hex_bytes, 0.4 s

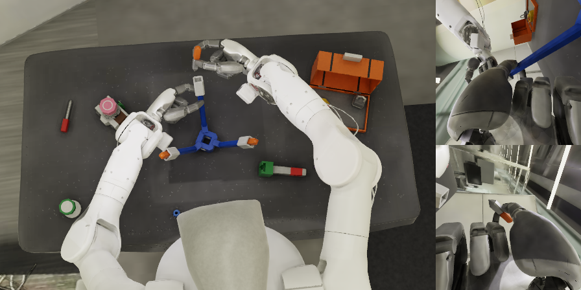R -58 1248 544, -97 -3 -22, 21 -50 -84, 13, tips -45 -86 192, -41 -104 191, -23 -77 97, -4 -81 91, 15 -88 82. L -49 1406 490, 98 15 10, -16 47 87, 15, tips -41 85 194, -40 108 193, -21 75 100, -1 76 94, 18 83 84. Camera 1538, 0 97 24, 100 0 0

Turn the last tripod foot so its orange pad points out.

8A179F80A83092F7AAFFF800800800800800800800800800800800800800800800800800800800800800FFF800800800800800800800800800800800800800800800
